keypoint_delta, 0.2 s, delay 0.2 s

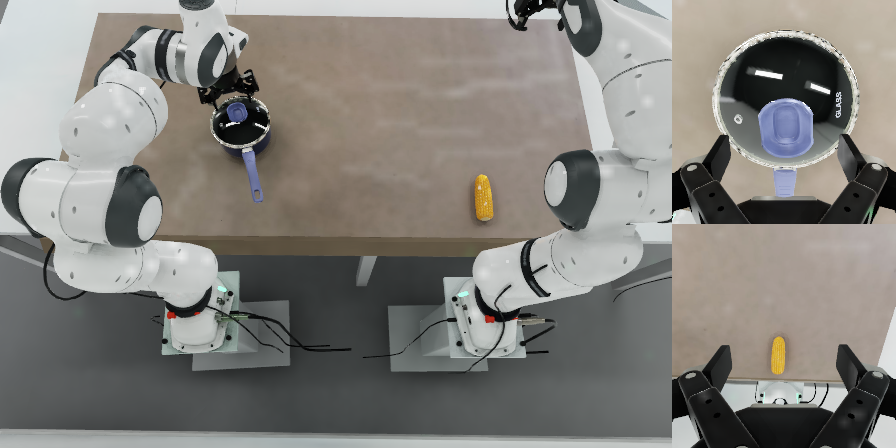R 451 760 727, -2 100 -3, 100 2 1, 87. L -268 1002 695, 0 100 -1, 96 0 27, 88. Camera 1171, 1 94 33, 100 -1 0

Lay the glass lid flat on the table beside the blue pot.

L502500498502500501502501499
